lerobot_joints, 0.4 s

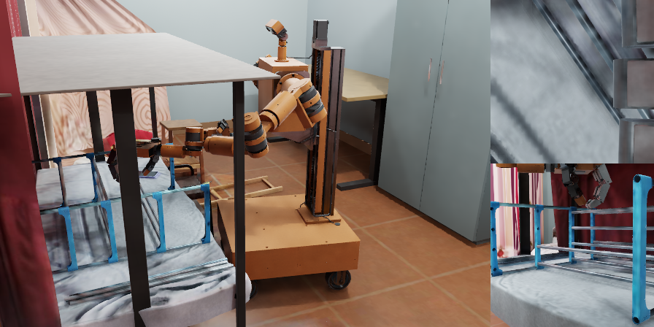R joints 54 -69 -85 -94 19 -27 90, 321 -323 217, -5 99 12, -59 -12 80, 114, tips -131 -31 146, -225 -161 110, -204 -194 105, -174 -219 94. L joints -151 -51 -16 85 34 -20 81, 695 254 247, -13 -1 -99, 92 37 -12, 35, tips -135 61 127, -131 103 125, -106 129 125, -82 153 113. Torso joints 358. Base. Camera 578 2130 964, -17 -92 -34, -98 18 0
{"right_j1.pos": 54.5, "right_j2.pos": -68.9, "right_j3.pos": -85.1, "right_j4.pos": -93.9, "right_j5.pos": 19.0, "right_j6.pos": -27.4, "right_j7.pos": 89.8, "right_grip.pos": 100, "right_thumb_x.pos": -131.0, "right_thumb_y.pos": -31.1, "right_thumb_z.pos": 146.2, "right_index_x.pos": -225.1, "right_index_y.pos": -160.9, "right_index_z.pos": 109.6, "right_middle_x.pos": -203.6, "right_middle_y.pos": -194.1, "right_middle_z.pos": 105.2, "right_ring_x.pos": -174.2, "right_ring_y.pos": -219.0, "right_ring_z.pos": 94.1, "left_j1.pos": -150.6, "left_j2.pos": -51.0, "left_j3.pos": -15.8, "left_j4.pos": 84.9, "left_j5.pos": 34.3, "left_j6.pos": -19.7, "left_j7.pos": 81.5, "left_grip.pos": 29, "left_thumb_x.pos": -135.0, "left_thumb_y.pos": 61.3, "left_thumb_z.pos": 126.9, "left_index_x.pos": -130.5, "left_index_y.pos": 103.0, "left_index_z.pos": 125.1, "left_middle_x.pos": -105.6, "left_middle_y.pos": 128.7, "left_middle_z.pos": 124.9, "left_ring_x.pos": -81.9, "left_ring_y.pos": 153.3, "left_ring_z.pos": 113.5, "t1.pos": 358.3, "forward.pos": 0.0, "left.pos": 0.0, "turn_left.pos": 0.0}

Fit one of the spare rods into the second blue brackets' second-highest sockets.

{"right_j1.pos": 54.5, "right_j2.pos": -68.9, "right_j3.pos": -85.1, "right_j4.pos": -93.9, "right_j5.pos": 19.0, "right_j6.pos": -27.4, "right_j7.pos": 89.8, "right_grip.pos": 100, "right_thumb_x.pos": -131.2, "right_thumb_y.pos": -31.4, "right_thumb_z.pos": 146.0, "right_index_x.pos": -224.9, "right_index_y.pos": -160.8, "right_index_z.pos": 109.7, "right_middle_x.pos": -203.4, "right_middle_y.pos": -194.0, "right_middle_z.pos": 105.3, "right_ring_x.pos": -174.0, "right_ring_y.pos": -218.9, "right_ring_z.pos": 94.2, "left_j1.pos": -143.7, "left_j2.pos": -31.1, "left_j3.pos": -31.9, "left_j4.pos": 98.7, "left_j5.pos": 32.6, "left_j6.pos": -22.1, "left_j7.pos": 87.2, "left_grip.pos": 28, "left_thumb_x.pos": -135.1, "left_thumb_y.pos": 61.2, "left_thumb_z.pos": 127.0, "left_index_x.pos": -130.3, "left_index_y.pos": 102.8, "left_index_z.pos": 125.1, "left_middle_x.pos": -105.5, "left_middle_y.pos": 128.5, "left_middle_z.pos": 124.9, "left_ring_x.pos": -81.9, "left_ring_y.pos": 153.3, "left_ring_z.pos": 113.5, "t1.pos": 358.3, "forward.pos": 0.0, "left.pos": 0.0, "turn_left.pos": 0.0}
